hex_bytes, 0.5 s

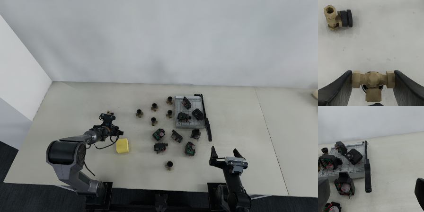R 302 787 262, 4 28 96, 99 13 -8, 99. L -273 913 435, 2 84 54, 97 11 -20, 46. Camera 937, 0 84 54, 100 0 0

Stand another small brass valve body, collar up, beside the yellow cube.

80080080080080080000078D75C7967AC57FB7CAE4
